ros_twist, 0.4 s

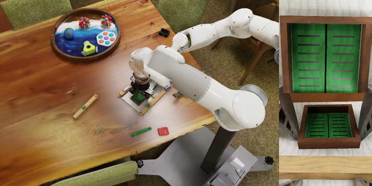R 454 129 18, -2 85 -53, 100 3 0, 43. L 453 189 21, 1 0 -100, 100 4 1, 64. Camera -33 693 1204, 36 -36 -86, -71 -70 0

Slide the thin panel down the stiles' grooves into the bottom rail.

right_twist: {linear: {x: 0.000, y: 0.000, z: 0.000}, angular: {x: 0.00, y: 0.00, z: 0.00}}
right_gripper: {position: 0.044}
left_twist: {linear: {x: 0.000, y: -0.001, z: -0.002}, angular: {x: 0.00, y: 0.00, z: 0.00}}
left_gripper: {position: 0.023}
